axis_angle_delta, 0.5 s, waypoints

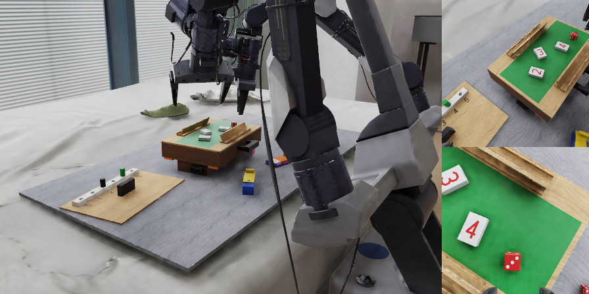R 373 -74 148, 10 7 -99, 62 -78 1, 30. L 294 218 240, 40 -37 -84, -68 -73 0, 95. Camera -256 941 436, 54 -78 -32, -82 -57 0

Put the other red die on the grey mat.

right position: 1.1 1.6 -3.7; rotation: -0.06 -0.01 1.00 2.4; gripper: 3.1
left position: 0.0 0.0 0.0
